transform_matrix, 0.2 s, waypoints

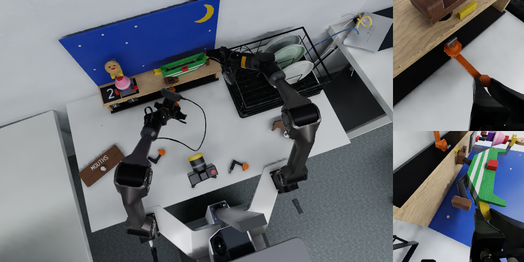R 533 -151 238, 63 73 -28, -1 37 93, 16. L 434 36 65, 43 -40 -81, -68 -73 0, 20. Camera 23 72 1080, 26 -8 -96, -32 -95 0
right matrix: -0.780 -0.013 0.625 0.533 0.578 0.365 0.729 -0.151 -0.238 0.931 -0.277 0.238; gripper: 0.016
left matrix: 0.591 -0.683 0.429 0.434 -0.554 -0.731 -0.399 0.036 0.586 -0.002 -0.810 0.065; gripper: 0.020

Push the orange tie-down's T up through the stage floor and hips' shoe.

right matrix: -0.770 0.004 0.638 0.535 0.599 0.345 0.722 -0.148 -0.217 0.939 -0.268 0.237; gripper: 0.000
left matrix: 0.569 -0.677 0.467 0.449 -0.543 -0.735 -0.405 0.033 0.618 -0.023 -0.786 0.078; gripper: 0.000
